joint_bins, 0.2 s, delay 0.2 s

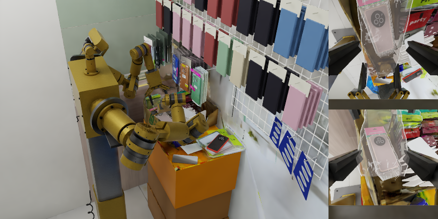R joints -31 99 27 -61 46 55 -11, 384 216 139, 21 68 -71, 98 -16 14, 82. L joints 38 88 -64 -115 -39 143 -153, 392 286 167, 19 -16 -97, 98 -8 20, 90. Camera -265 -1390 1348, 31 76 -56, 93 -38 0

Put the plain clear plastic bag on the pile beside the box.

127 126 130 126 128 130 129 212 128 128 128 128 129 128 128 255
